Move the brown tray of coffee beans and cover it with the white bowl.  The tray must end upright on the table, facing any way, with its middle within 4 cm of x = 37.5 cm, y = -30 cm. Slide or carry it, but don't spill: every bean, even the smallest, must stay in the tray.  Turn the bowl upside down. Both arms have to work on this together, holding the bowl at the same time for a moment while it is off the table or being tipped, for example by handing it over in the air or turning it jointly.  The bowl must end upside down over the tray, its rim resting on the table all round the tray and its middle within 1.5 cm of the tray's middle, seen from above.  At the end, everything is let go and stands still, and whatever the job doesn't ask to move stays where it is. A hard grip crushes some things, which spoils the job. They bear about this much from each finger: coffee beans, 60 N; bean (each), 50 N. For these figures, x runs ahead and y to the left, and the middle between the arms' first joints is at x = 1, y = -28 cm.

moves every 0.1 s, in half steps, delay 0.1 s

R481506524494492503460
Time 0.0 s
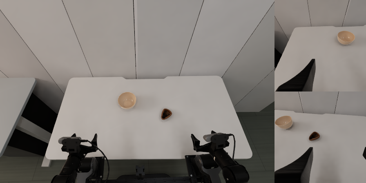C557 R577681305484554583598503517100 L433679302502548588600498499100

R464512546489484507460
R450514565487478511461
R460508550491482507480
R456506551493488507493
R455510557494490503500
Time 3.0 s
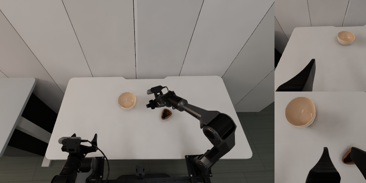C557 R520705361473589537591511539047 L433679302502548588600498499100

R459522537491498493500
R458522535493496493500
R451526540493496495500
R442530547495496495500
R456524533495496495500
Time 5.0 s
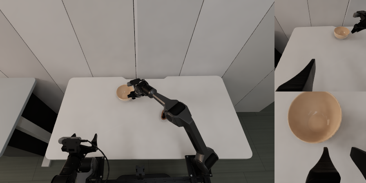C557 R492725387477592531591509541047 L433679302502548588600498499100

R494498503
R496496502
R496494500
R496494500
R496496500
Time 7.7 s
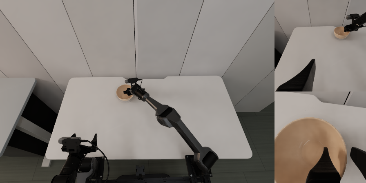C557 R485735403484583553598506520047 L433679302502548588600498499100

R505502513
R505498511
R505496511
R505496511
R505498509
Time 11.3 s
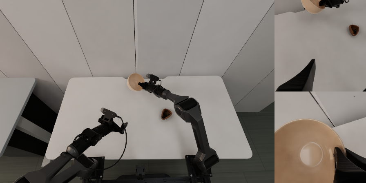C557 R506722411456556570580559504005 L472698329541570559588487455100

R532478506503506523496 L561512531498512502500
R536476506505506525496 L569516532496512504500
R539472507505506529496 L580520538495514505500
R528478505503504525496 L561512529496510502500
R534476506503504525496 L561514529496508504500
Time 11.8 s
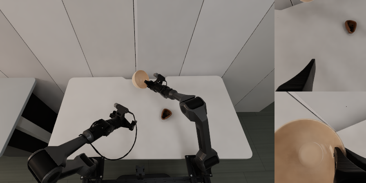C557 R513717413450546574569572502005 L485704335542576550584489447100

R537474506505504525496 L569518532495510505500
R541472507505504529496 L578522535493510505500
R530478506503504523496 L557518527495508505500
R534476506503504523496 L557520525495508507500
R539474507505504527496 L563526528493510509500
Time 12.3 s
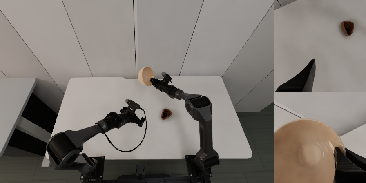C557 R522713414446536577556583500005 L498708341542579545581490442100

R542470505504504531496 L573530533493512511500
R534476504503504523496 L554522522495508507500
R536476504503504523496 L556522523495508507500
R540474505505506525496 L561526525495508509500
R544470505507504529496 L573530531493510511500
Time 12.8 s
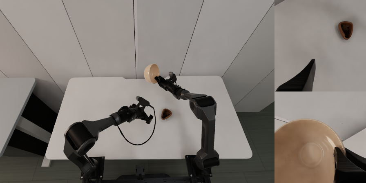C557 R530708415444525579541591500005 L510713347540583539578492438100

R534476504505504523496 L554522522495508509500
R538474504503504525496 L554522521495508507500
R542474505503506527496 L562526523497508508500
R546470503505506529496 L573530527497510510500
R536476504505504523496 L554524519497508508500
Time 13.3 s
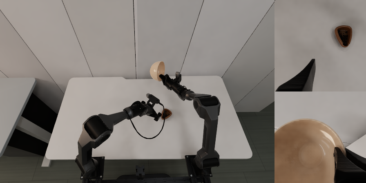C557 R538703416444512582524597501005 L523718353537587534574495433100

R538476504505504523496 L552526518499508508500
R542474503505504525496 L560528521499508506500
R546476503503506529496 L570530524501510506500
R538484502501504522496 L554524517501508506500
R522494503500502514496 L547520514502506504500
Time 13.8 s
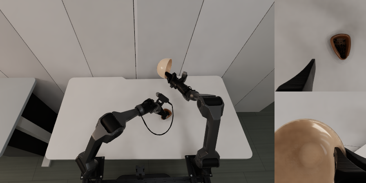C557 R546697417446500584507600504005 L536724358535588532571498429100

R508500501501502506496 L541518515502506502500
R502506500 L539516515
R500508500 L531514510502504500500
R500508500 L527512507
R500508502 L524508505502504500500
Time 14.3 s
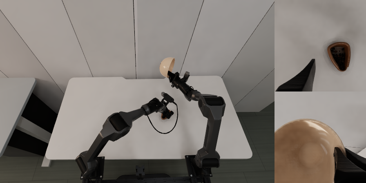C557 R549695417447497585503600505005 L543728361535588532569499427100

R500508502 L520506504
R500506502 L518506504502504500500
L518506504
L520506504
L514504502
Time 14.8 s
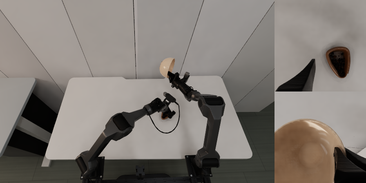C557 R549697417447497585503600505005 L547730363536588532568499426100

L508502499
L504500498
L504498498
L504498498
hold
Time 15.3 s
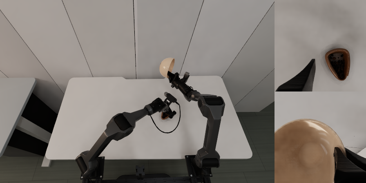C557 R549696417447497585503600505005 L548731363536588532567500426100

hold
hold
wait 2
L510528503
L518556504
L516554504
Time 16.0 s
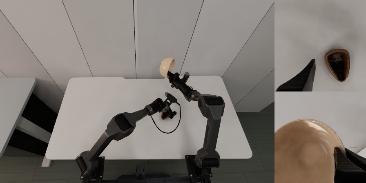C557 R549696417447497585503600505005 L549733363535588532567500426100

L512550503
L509540505
L509536507
L507540505
L506530503
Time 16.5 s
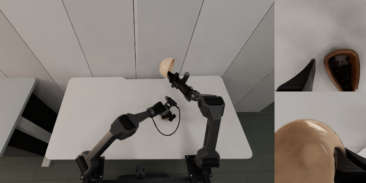C557 R549696417447497585503600505005 L550744363534589531566501425100

L502518500
L500506500
hold
L502500502500498498460
L502500502500498498460
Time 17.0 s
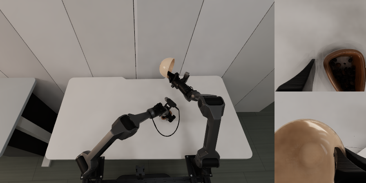C557 R549696417447497585503600505005 L550747363535588531566501425093

L502500502500498498460
L502500500500498498460
L500500500500500498460
L500500500500500500460
hold
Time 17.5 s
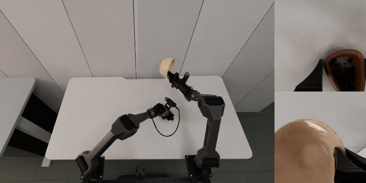C557 R549696417447497585503600505005 L550747363535588532567500426070

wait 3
L492486501
L484470502
L455470507500494502490
L432472512500488502490
L435476519500484498490
L430478526502482496490
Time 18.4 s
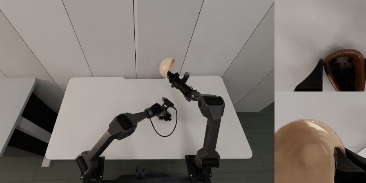C557 R549696417447497585503600505005 L543745362532590531569501427070

L428478528505482495490
L439478523505484495490
L435480524505484495490
L429484524505482495490
L439484523505484495490
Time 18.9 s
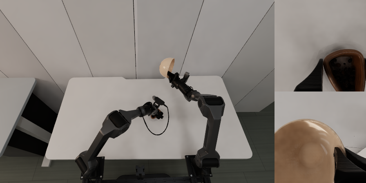C557 R549696417447497585502600505005 L528745364528590535576501435070

L435488524505484495490
L429488524505484495490
L437488521505486495490
L457498519505490495490
L476508515504494496490
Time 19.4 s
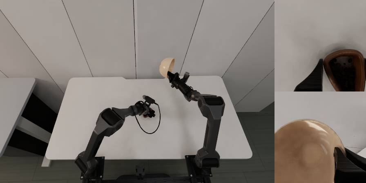C557 R549696417447497585502600505005 L514745367525589538583501444070

R471500489500494500496 L488506513504498496490
R444498479500488500496 L493506509
R440500477500486500496 L495508505
R433500472500486500496 L495506505
R429498469500484500496 L495502505
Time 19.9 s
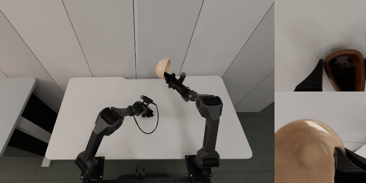C557 R541697415443497582502600505005 L512747368526588540583501444070

R439498473500486500496 L497500508
R435496472500486500496 L497500506
R429496469500484500496 L497500506
R439496473500486500496
R435496470500486500496 L500500502500500500531
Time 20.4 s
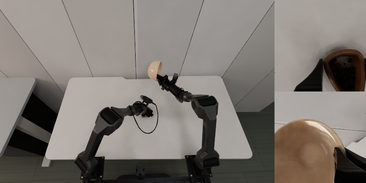C557 R527697410434497575501600505005 L512747369526588540583501445070

R431494470500484500496 L500500500500500500531
R441496475500486500496 L500500500500500500525
R463496486500492500496 L496470496500500500506
R487498494 L495440493502498500500
L493438491
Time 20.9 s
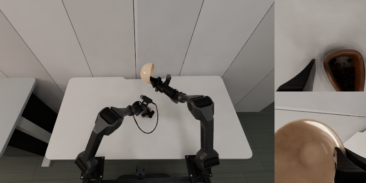C557 R516696405428497570500600505005 L511745369526588541583501445099

L490430499509498495500
L486426502514498488500
L485420506518496484500
L488408515522496481500
L490404519523496477500
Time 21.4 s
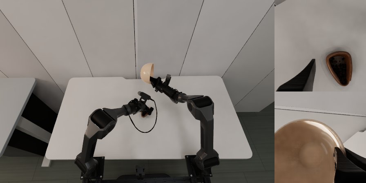C557 R516696405428497569500600505005 L509731370531582548585500447099

L490406517523498477500
L488406517521500476500
L488406517519500476500
L488406517519500476500
L490406517517502476500
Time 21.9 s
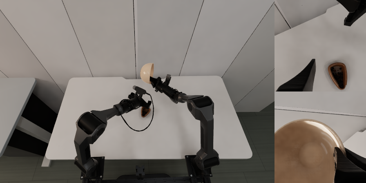C557 R516696405428497570500600505005 L507712374542568560585494447099

L490406517517504478500
L490406517515504478500
L493434509510504485500
L495434511510502485500
L494422517512502481500
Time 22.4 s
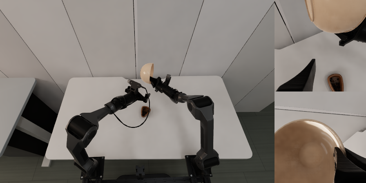C557 R516696405428497570500600505005 L505696378552555565583487445099

L493410521515502480500
L496422518512502483500
L498432516510504485500
L500440516508502487500
L500444516507502489500
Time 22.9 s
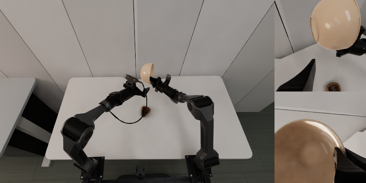C557 R516696405428497570500600505005 L504684382559545567580482443099

L500448514507502491500
L499454512507502493500
L499460510507500493500
L499464508505500493500
L499464508505500495500
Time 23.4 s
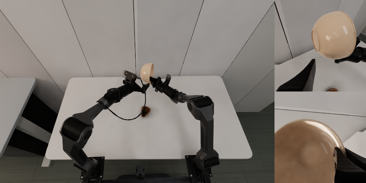C557 R516696405428497570500600505005 L504678384562541567578479441099

L499462508505500493500
L499464508505500495500
L499470506505498495500
L500476504504498496500
L500480502
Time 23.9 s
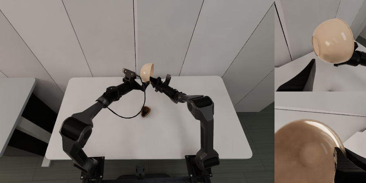C557 R516696405428497570500600505005 L504675386563538568577477441099

L500480502
L500480502
L500482502
L498484502
L498490502
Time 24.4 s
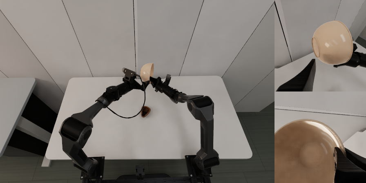C557 R516696405428497570500600505005 L504674386563537568577477441099

L498494502
hold
hold
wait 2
L506508515498500496500
L513510526499500492500
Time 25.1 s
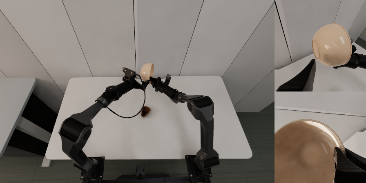C557 R516696405428497570500600505005 L504672386563536569577477441099

L516516532497502490500
L517522528495504491500
L518520520497504494500
L518516514496504496500
L519516512
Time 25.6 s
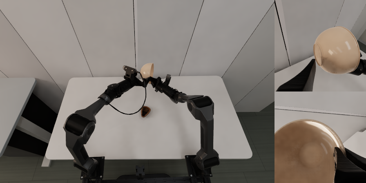C557 R516696405428497570500600505005 L506674392564533569577473442099

L519516510
L519516510
L517518508
L516516504
L512514499
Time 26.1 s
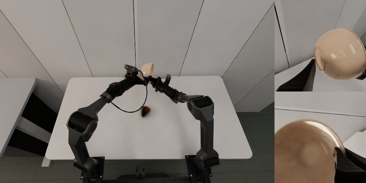C557 R516696405428497570500600505005 L507674395564533569577473442099

L512514497
L511512495
L511514495
L511514495
L511512495498504500460
L508506497500502500460
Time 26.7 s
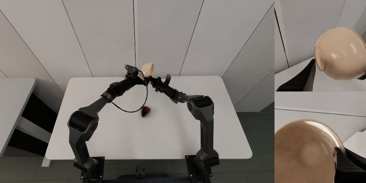C557 R516696405428497570501600505005 L508675395565533569576472441092

L504504498500502500460
L500504500500500500460
L500504500500500500460
L500504500500500500460
hold
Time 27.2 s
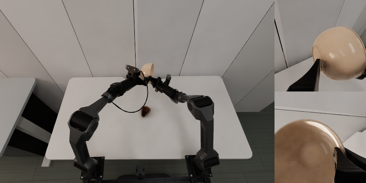C557 R516696405428498570501600505005 L509676395565533568576472441082

hold
hold
hold
R498498500500500500532
R498498500500500500532
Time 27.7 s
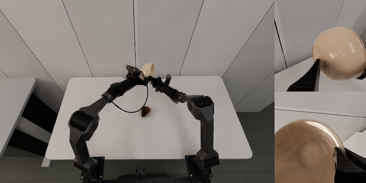C557 R516696405428497570501600505009 L509676395566533568576472441082

R498500500500500500522
R498504500 L498494500
R498506500 L498492500
R498504500 L500492500
R498504500 L498492502
R511504491 L498494500
R524504487 L500494500
R547504473 L500494500
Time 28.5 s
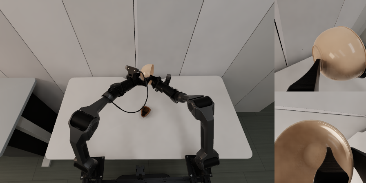C557 R516695405428497569500600505036 L509677394565534568576472441082

R567502466 L500494500
R579500459495502493540 L495500491509504509490
R580498453491502489540 L490506483518508520490
R563498459491502489540 L490510481518510522490
R562502457489502489530 L493516477519510524490
